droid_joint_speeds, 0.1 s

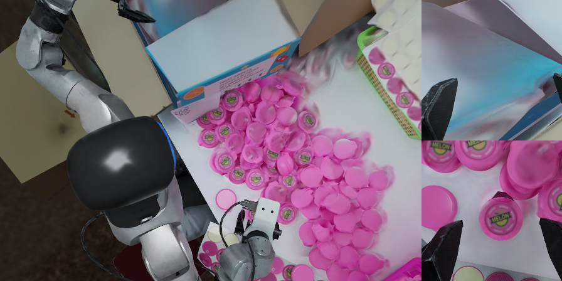R joints -7 -53 0 -52 14 86 53, 199 -167 63, 29 37 -88, 77 -64 -1, 67. L joints 58 70 91 -2 -46 43 -82, 162 358 238, 70 -37 -61, -45 -89 3, 82. Camera 109 -87 938, 7 16 -99, 92 -40 0

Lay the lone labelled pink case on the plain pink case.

[0.03, -0.01, -0.01, -0.01, 0.01, -0.03, 0.01, 0.18, 0.00, 0.00, 0.00, 0.00, 0.00, 0.00, 0.00, 0.00]
